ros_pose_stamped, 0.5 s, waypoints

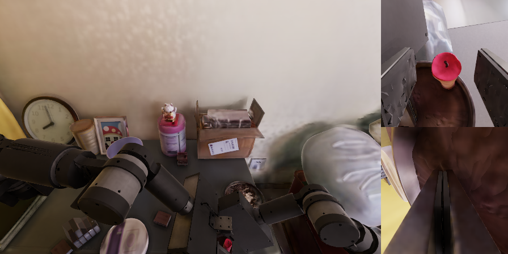R 367 -50 56, 2 76 -65, -28 -62 -73, 0. L 310 -85 145, -10 -59 -80, -98 17 0, 40. Base. Camera 145 0 583, 83 0 -56, 0 -100 0
right_pose: {position: {x: 0.3675, y: -0.0497, z: 0.0555}, orientation: {x: -0.899, y: 0.134, z: 0.048, w: 0.415}}
right_gripper: {position: 0.0000}
left_pose: {position: {x: 0.3104, y: -0.0847, z: 0.1446}, orientation: {x: 0.611, y: -0.728, z: 0.202, w: 0.239}}
left_gripper: {position: 0.0400}
base: {forward: 0.0000, left: 0.0000, turn_left: 0.000}

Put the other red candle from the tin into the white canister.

right_pose: {position: {x: 0.3673, y: -0.0508, z: 0.0535}, orientation: {x: -0.903, y: 0.141, z: 0.053, w: 0.403}}
left_pose: {position: {x: 0.3108, y: -0.0857, z: 0.1454}, orientation: {x: 0.612, y: -0.726, z: 0.202, w: 0.240}}
left_gripper: {position: 0.0244}
base: {forward: 0.0000, left: 0.0000, turn_left: -0.001}
